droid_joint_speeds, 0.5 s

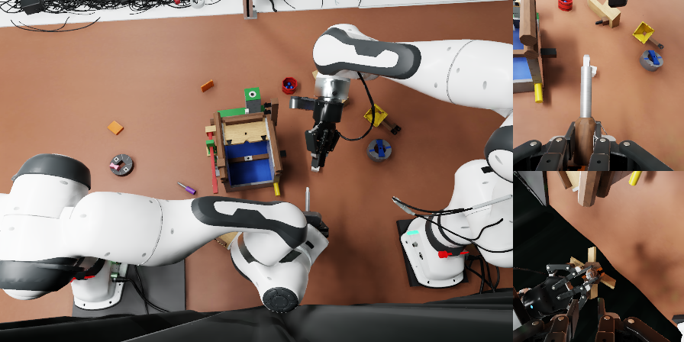R joints 94 5 -57 -125 43 84 -15, 182 -153 279, -81 20 -55, 27 -71 -65, 25. L joints -102 17 4 -118 59 133 -135, 51 -119 192, 61 -31 -73, -18 -95 25, 23. Camera -165 28 1171, 35 -1 -94, -6 -100 -1

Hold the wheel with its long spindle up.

[0.03, -0.01, -0.02, 0.00, -0.01, 0.01, 0.01, 0.72, -0.01, 0.04, 0.03, 0.01, 0.16, -0.03, 0.07, 1.00]
